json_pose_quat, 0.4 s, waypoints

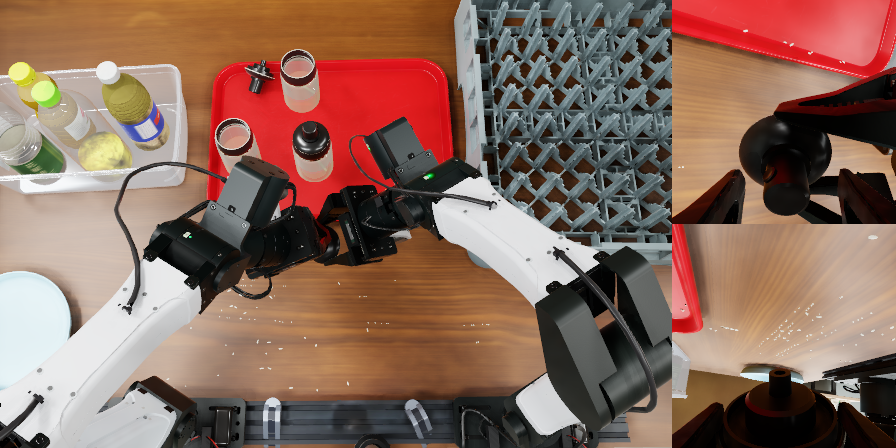R 245 31 107, -14 71 -69, -95 -30 -11, 55. L 239 53 136, 27 -47 -84, 21 -82 53, 48. Camera 18 5 889, 31 1 -95, -1 -100 -2
{"right": {"position": [0.245, 0.031, 0.107], "rotation": [0.272, -0.755, 0.526, 0.283], "gripper": 0.055}, "left": {"position": [0.239, 0.053, 0.136], "rotation": [0.263, 0.949, 0.138, 0.105], "gripper": 0.048}}

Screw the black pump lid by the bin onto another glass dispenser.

{"right": {"rotation": [0.270, -0.757, 0.523, 0.283], "gripper": 0.014}, "left": {"position": [0.239, 0.049, 0.129], "rotation": [0.260, 0.951, 0.137, 0.099]}}
